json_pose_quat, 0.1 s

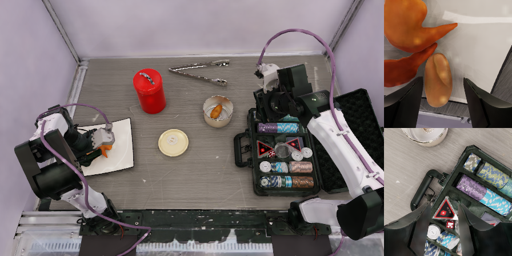R 298 -193 216, 58 32 -75, 48 -88 0, 35. L 231 420 36, 7 -24 -97, -95 -30 1, 51. Camera -178 8 943, 50 3 -86, 0 -100 -3
{"right": {"position": [0.298, -0.193, 0.216], "rotation": [0.088, -0.908, -0.229, -0.340], "gripper": 0.035}, "left": {"position": [0.231, 0.420, 0.036], "rotation": [0.077, 0.802, -0.585, 0.098], "gripper": 0.051}}

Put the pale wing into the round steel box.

{"right": {"rotation": [0.088, -0.908, -0.230, -0.339], "gripper": 0.036}, "left": {"position": [0.230, 0.420, 0.031], "rotation": [0.077, 0.807, -0.578, 0.098], "gripper": 0.052}}
